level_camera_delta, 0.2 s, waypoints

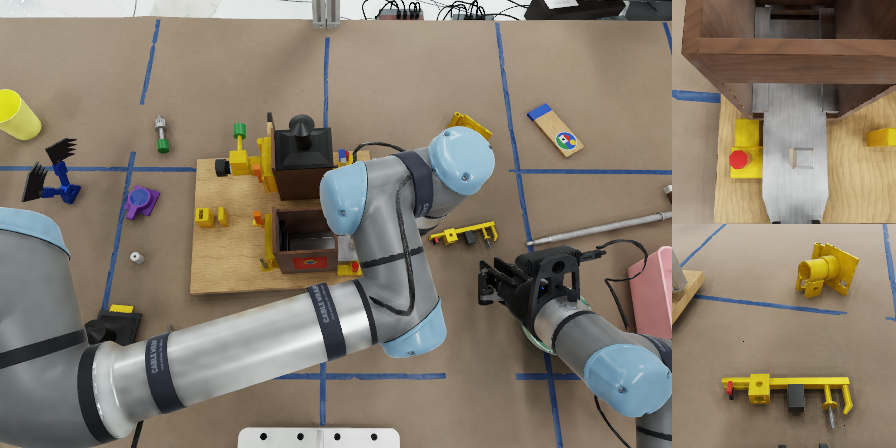R 281 741 195, -18 74 64, 97 4 22, 25. L 90 735 235, -18 98 -1, -7 0 100, 23. Camera 796, 1 94 35, 100 -1 0

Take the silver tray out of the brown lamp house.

R500500500500500500501 L507500501500500499477
